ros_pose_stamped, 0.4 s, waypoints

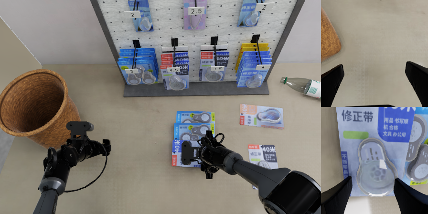R 291 -59 34, 28 2 -96, 96 0 28, 66. L 282 342 144, 55 1 -84, 1 -100 0, 99. Camera 4 -2 927, 48 13 -87, 8 -99 -11
right_pose: {position: {x: 0.2909, y: -0.0586, z: 0.0343}, orientation: {x: 0.699, y: 0.700, z: 0.110, w: 0.093}}
right_gripper: {position: 0.0661}
left_pose: {position: {x: 0.2823, y: 0.3419, z: 0.1440}, orientation: {x: -0.958, y: -0.006, z: -0.286, w: 0.002}}
left_gripper: {position: 0.0991}

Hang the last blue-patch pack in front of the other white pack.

right_pose: {position: {x: 0.3032, y: -0.0604, z: 0.0790}, orientation: {x: 0.765, y: 0.606, z: 0.215, w: 0.038}}
right_gripper: {position: 0.0252}
left_pose: {position: {x: 0.2820, y: 0.3421, z: 0.1432}, orientation: {x: -0.958, y: -0.007, z: -0.286, w: 0.001}}
left_gripper: {position: 0.0998}
